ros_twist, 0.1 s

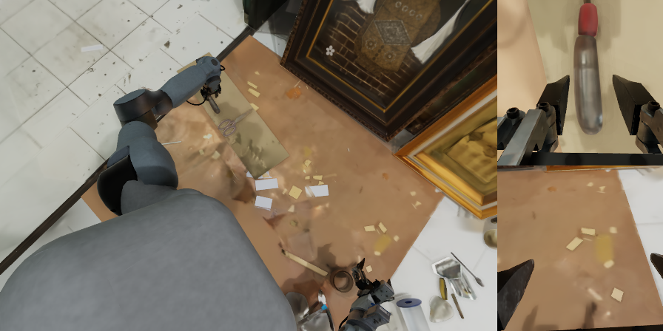R 429 -301 223, 78 20 -59, 26 -97 1, 101. L 329 671 54, 1 19 -98, 99 -13 -1, 38. Camera 108 11 1199, 15 23 -96, 84 -55 0

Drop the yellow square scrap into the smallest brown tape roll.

right_twist: {linear: {x: -0.019, y: 0.255, z: -0.101}, angular: {x: -0.11, y: 0.28, z: 0.08}}
right_gripper: {position: 0.088}
left_twist: {linear: {x: 0.051, y: -0.219, z: 0.112}, angular: {x: 0.16, y: -0.08, z: -0.92}}
left_gripper: {position: 0.039}
